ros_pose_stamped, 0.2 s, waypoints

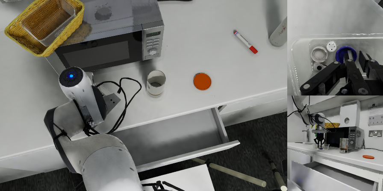R 459 126 25, -3 0 -100, -59 81 2, 18. Camera 140 -8 1050, 31 -7 -95, -22 -97 0
pose: {position: {x: 0.4588, y: 0.1261, z: 0.0252}, orientation: {x: 0.308, y: -0.951, z: -0.005, w: 0.013}}
gripper: {position: 0.0180}

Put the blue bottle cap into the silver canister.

pose: {position: {x: 0.4578, y: 0.1252, z: 0.0134}, orientation: {x: 0.308, y: -0.951, z: 0.000, w: -0.001}}
gripper: {position: 0.0181}
